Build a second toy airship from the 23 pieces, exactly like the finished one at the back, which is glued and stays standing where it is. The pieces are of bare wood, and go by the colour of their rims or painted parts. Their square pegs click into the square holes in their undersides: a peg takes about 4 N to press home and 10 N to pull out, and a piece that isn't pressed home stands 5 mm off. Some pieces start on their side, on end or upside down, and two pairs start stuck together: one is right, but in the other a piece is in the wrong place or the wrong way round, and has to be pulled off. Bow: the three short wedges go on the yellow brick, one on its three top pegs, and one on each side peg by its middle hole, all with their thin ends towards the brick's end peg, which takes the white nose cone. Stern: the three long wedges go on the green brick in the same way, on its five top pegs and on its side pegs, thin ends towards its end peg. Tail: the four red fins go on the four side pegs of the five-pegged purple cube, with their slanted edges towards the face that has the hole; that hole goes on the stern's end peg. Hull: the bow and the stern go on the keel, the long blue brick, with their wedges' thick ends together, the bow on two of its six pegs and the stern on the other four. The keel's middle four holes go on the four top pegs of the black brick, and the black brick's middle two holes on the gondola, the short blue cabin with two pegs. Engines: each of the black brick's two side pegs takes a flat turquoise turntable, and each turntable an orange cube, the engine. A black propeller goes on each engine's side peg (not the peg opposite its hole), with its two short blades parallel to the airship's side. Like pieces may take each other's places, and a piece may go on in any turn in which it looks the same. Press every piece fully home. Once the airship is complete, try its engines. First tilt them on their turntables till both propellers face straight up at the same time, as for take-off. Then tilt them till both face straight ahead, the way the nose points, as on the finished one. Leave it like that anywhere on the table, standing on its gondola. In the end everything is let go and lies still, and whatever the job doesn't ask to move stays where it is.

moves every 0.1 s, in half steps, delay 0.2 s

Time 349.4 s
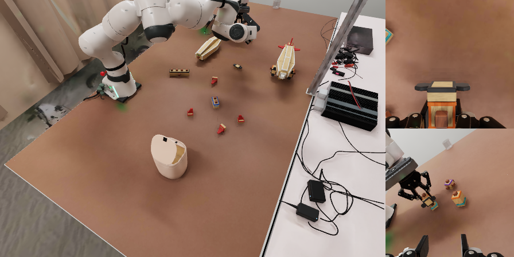C551 R575667570529548583571548448044e462587468 L583699654497600497403497523032e543543717

L500510503
L500508503
L500506503
L499506502
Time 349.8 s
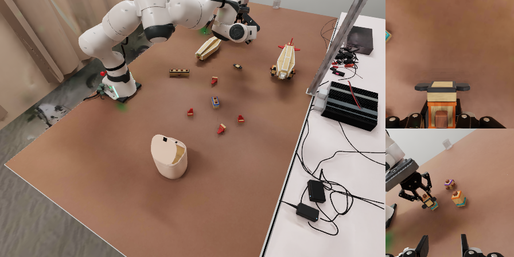C551 R575667570529548583571548448044e462587468 L583700654496600496403497523032e543544714

L499504502
L498504503
L498504503
L498504503
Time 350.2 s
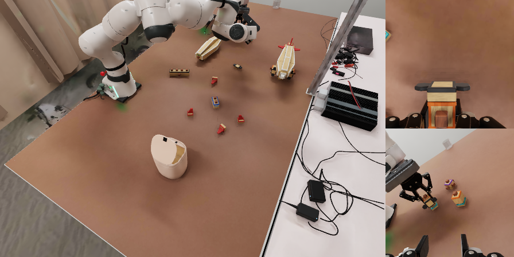C551 R575667570529548583571548448044e462587468 L583700654497600497403498523032e542544713

L496504502
L497504500
L497504500
L499506502
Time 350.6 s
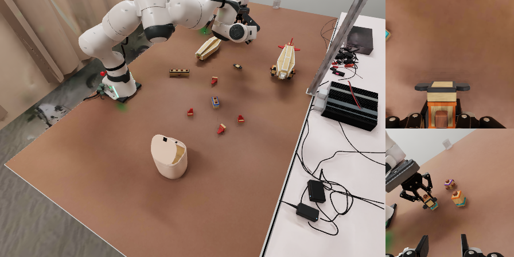C551 R575667570529548583570548448044e462587468 L583701654497600496403498523032e542544712

L498506503
L499506502e497500490
L499504502
L497504500
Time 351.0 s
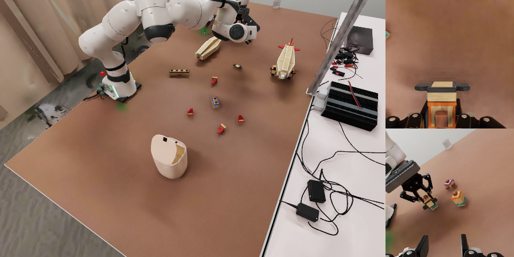C551 R575667570529548583570548448044e462587468 L583701654497600497403497523032e541544710

L497506500
L499508502
L500508503
L504506505e470502463
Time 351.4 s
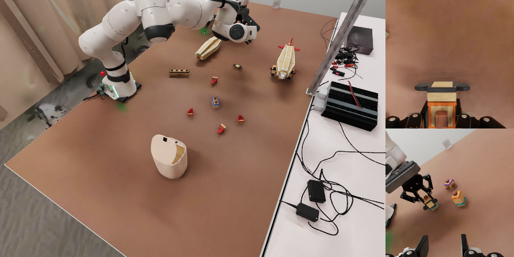C551 R575667570529548583570548448044e462587468 L583702654496600496403497523032e540544708

L505504504
L505502504
L504500501
L504498501
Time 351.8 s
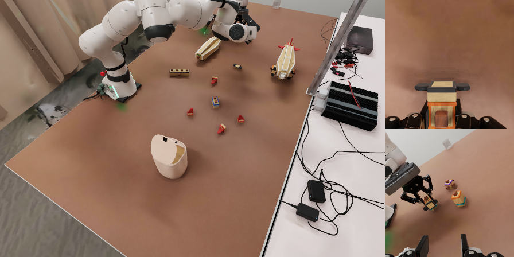C551 R575667570529548583570548448044e462587468 L582703654497600497403498524032e536544703

L504498501
hold
hold
hold
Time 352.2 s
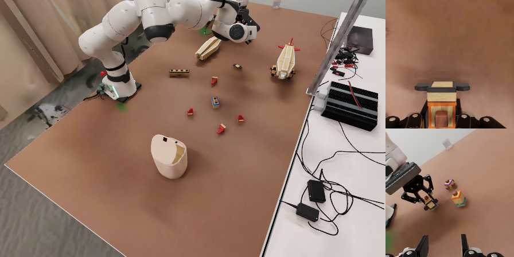C551 R575667570529548583570548448044e462587468 L583703655497600497403498523032e536544703

L497500498
L497500498
hold
hold
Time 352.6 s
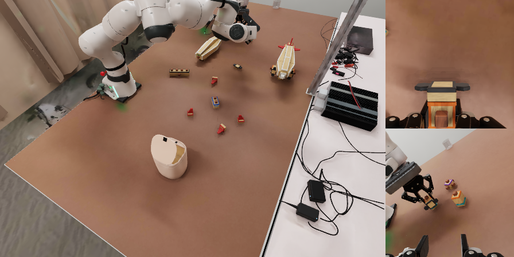C551 R575667570529548583570548448044e462587468 L583703655497600496403498523032e536544703

hold
hold
hold
hold
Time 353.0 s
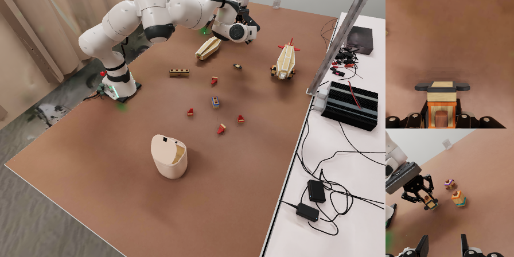C551 R575667570529548583570548448044e462587468 L583703655497600497403498523032e536544703

hold
hold
L499506502499500502490
L499514502
